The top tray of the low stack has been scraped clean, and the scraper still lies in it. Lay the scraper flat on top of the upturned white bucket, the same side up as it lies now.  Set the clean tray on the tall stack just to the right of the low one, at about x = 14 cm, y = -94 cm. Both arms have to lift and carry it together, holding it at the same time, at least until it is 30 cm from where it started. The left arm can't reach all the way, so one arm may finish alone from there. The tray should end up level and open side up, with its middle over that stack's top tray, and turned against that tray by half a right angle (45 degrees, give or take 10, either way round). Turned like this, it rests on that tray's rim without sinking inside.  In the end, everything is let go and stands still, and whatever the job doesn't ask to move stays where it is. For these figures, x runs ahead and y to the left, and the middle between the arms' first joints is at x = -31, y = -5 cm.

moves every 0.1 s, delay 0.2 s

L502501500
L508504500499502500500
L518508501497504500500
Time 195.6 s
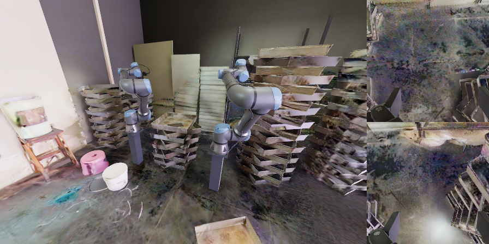C523 R629563566519587545592500461088 L383566673519588543591500459087

L528513501496507499500
L538518500495509499500
L547522498494511500500
L556527494492512501500
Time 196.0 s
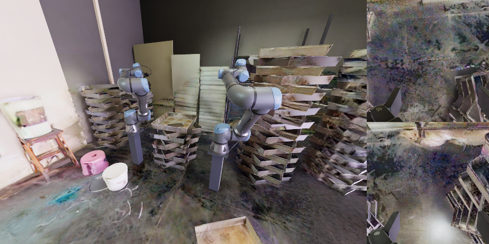C523 R629563566519587545592500461088 L392570673523590538588497453087

L563530489492514502500
L569533482491515502500
L574536474491516503500
L578539465491516505500
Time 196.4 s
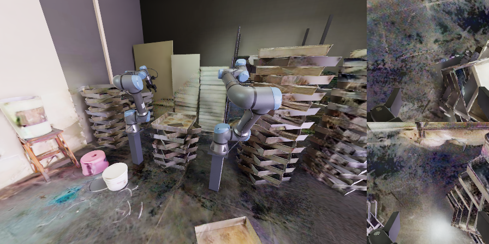C523 R629563566519587545592500461088 L415580669527593525579494439087

L579542455493517506500
L578543446493518507500
L574544438494518507500
L569544430495518508500
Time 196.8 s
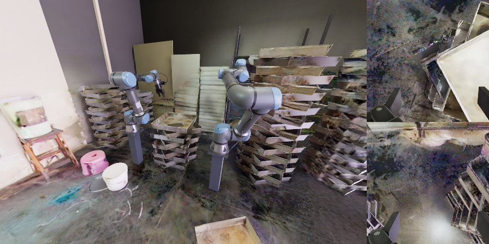C523 R629563566519587545592500461088 L443595654524597509564492424087

L562544424497517508500
L554544420497517509500
L545542419498516509500
L536539420500515508500
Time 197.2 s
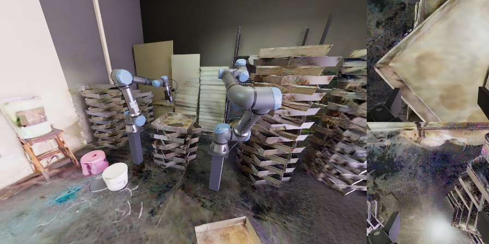C523 R629563566519587545592500461088 L467611626514599500546493412087

L528535423501514507500
L520533429501512506500
L513529438501511505500
L508523450501508504500
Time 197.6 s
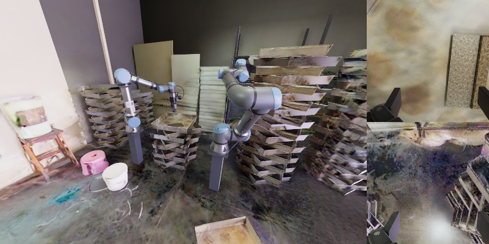C523 R629563566519587545592500461088 L477623601505600499532497405087

L504517463501506503500
L503510478501504502500
L502504491
L500502497
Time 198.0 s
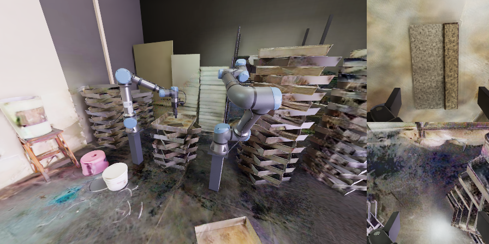C523 R629563566519587545592500461088 L480631584500600500522499403087

hold
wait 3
L504519495500498500500
L508552486500496500500
L507565481500495500500
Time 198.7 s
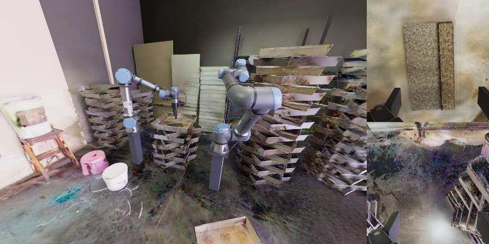C523 R629563566519587545592500461088 L480633582500600500521500402087

L502542487
L500512496
hold
hold
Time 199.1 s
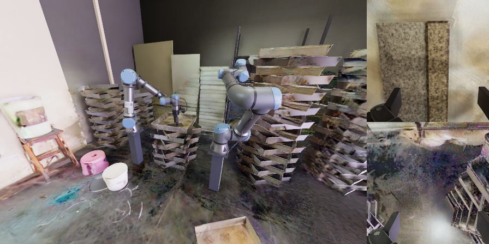C523 R629563566519587545592500461088 L482649577500600500525500403087

hold
L500501500500500500460
L499502500500499500460
L499502500500499500460
L499503500500499500477
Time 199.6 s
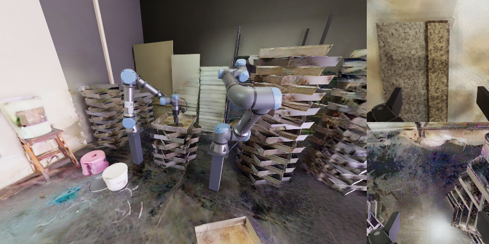C523 R629563566519587545592500461088 L482649577500600500526500403069

L499503500500500500492
L499503500
L499502500
L499503500500499501500
